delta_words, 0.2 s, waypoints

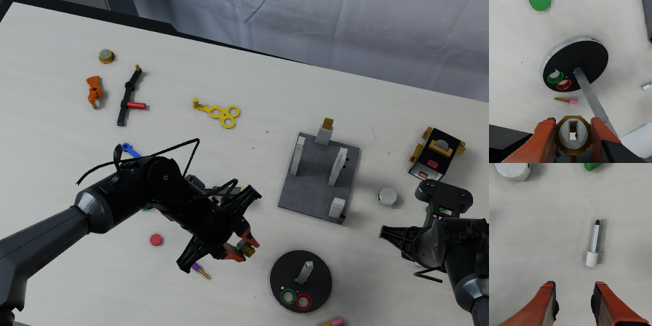R 305 794 206, 13 97 19, 93 -5 -37, 28. L -1 748 201, 56 81 -19, 69 -33 64, 25. Camera 895, 0 91 42, 100 0 0

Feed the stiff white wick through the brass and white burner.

R right 16 down 32 near 9 tipnear 3 cw 5 close 2 L left 2 up 31 away 14 tipaway 7 cw 2 tipright 2 close 25
